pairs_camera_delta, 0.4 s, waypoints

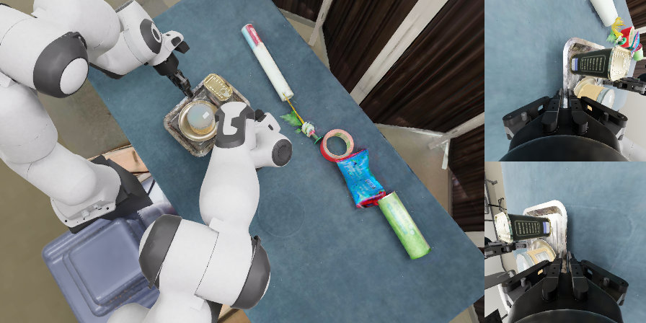R -39 -99 1224, -42 -23 87, 58 68 46, 10. L -180 -228 1251, 44 58 69, 58 41 -71, 10. Camera 1230, 0 -22 -98

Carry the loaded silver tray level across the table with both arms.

R: position x=+76 y=+146 z=-58 rotation rx=+0.0 ry=+0.5 rz=+4.8 grip=-10 | L: position x=+91 y=+136 z=-55 rotation rx=-0.4 ry=+1.0 rz=+4.9 grip=-10
